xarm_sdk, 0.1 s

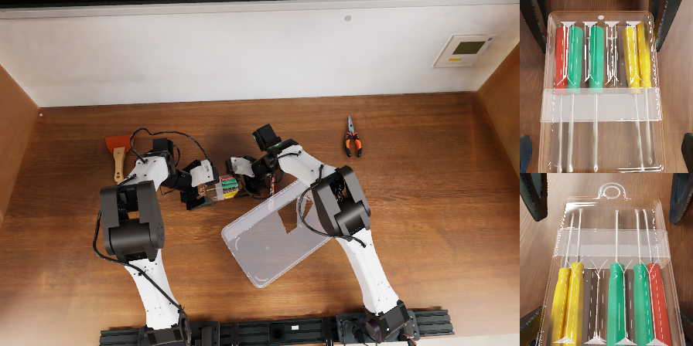R 421 102 15, -14 75 -65, 98 18 -1, 75. L 406 181 23, 8 -61 -79, -99 -15 2, 94. Camera -1 55 940, 45 -3 -89, -5 -100 1
right.set_servo_cartesian([421.5, 102.1, 15.4, -179.4, -49.4, 100.1])
right.set_gripper_position(676)
left.set_servo_cartesian([405.6, 181.5, 23.3, 178.4, -37.9, -80.1])
left.set_gripper_position(850)

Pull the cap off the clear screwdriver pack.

right.set_servo_cartesian([420.4, 101.4, 13.4, -178.4, -49.1, 98.9])
right.set_gripper_position(546)
left.set_servo_cartesian([402.4, 175.2, 11.4, 176.6, -37.6, -78.9])
